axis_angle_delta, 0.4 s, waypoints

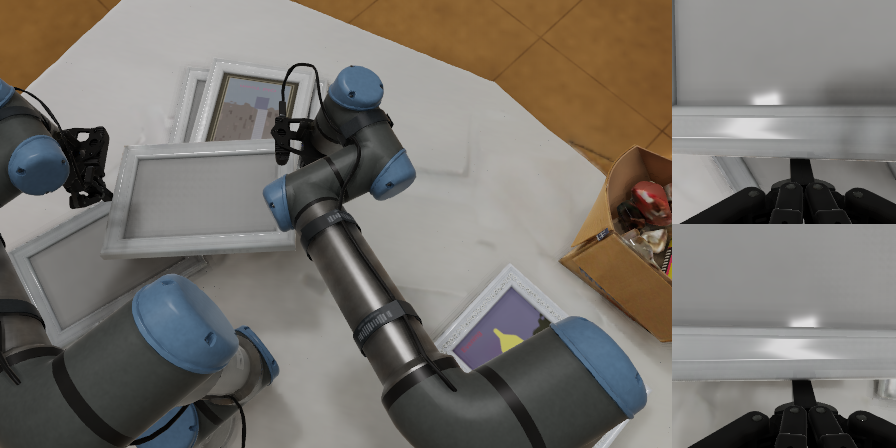R 483 161 195, -22 29 -93, 94 33 -12, 0. L 358 523 196, -5 -21 -98, -94 -32 12, 1. Camera 125 -14 1148, 30 9 -95, 28 -96 0

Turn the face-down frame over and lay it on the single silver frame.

right position: -0.6 2.5 0.2; rotation: 0.36 -0.89 0.30 9.5; gripper: 0.0
left position: -2.2 1.4 0.0; rotation: 0.35 -0.89 0.28 9.7; gripper: 0.0
